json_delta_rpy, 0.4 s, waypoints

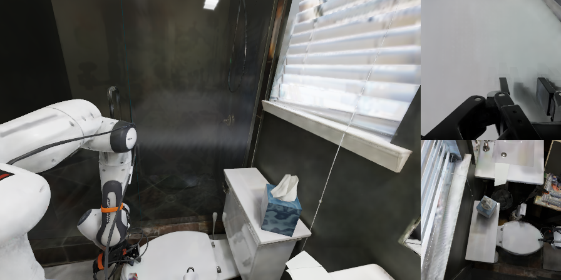R 357 -60 -327, 9 -48 -87, -20 85 -49, 34. Camera -182 -355 558, 93 -2 -38, 1 -100 8

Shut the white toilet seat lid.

{"arm": {"position": {"x": -1.5, "y": -7.8, "z": -0.8}, "rotation": {"roll": -0.5, "pitch": -0.9, "yaw": 0.3}, "grip": 0.44}}
